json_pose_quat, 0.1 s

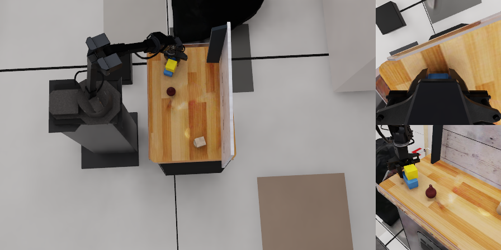R 264 149 23, 0 0 -100, 93 -37 0, 29. Camera 297 -381 1489, 0 19 -98, 100 -5 -1
{"arm": {"position": [0.264, 0.149, 0.023], "rotation": [0.001, -0.826, -0.563, 0.001], "gripper": 0.029}}

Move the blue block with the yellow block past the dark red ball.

{"arm": {"position": [0.260, 0.149, 0.018], "rotation": [0.004, -0.821, -0.571, 0.005], "gripper": 0.000}}
